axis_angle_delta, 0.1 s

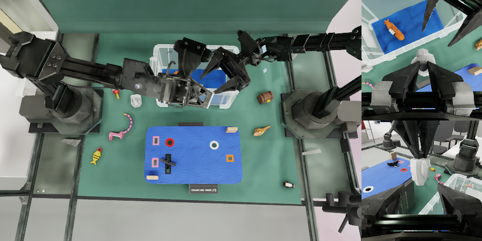R 26 -50 227, -59 81 -8, 81 59 0, 60. L -15 7 268, 44 -26 -86, -40 -91 7, 11. Camera -302 24 873, 30 2 -95, 2 -100 -1

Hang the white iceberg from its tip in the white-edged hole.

right position: -0.2 0.1 0.0; rotation: 0.29 -0.94 -0.18 0.1; gripper: 6.0
left position: 0.0 0.0 0.0; gripper: 0.0
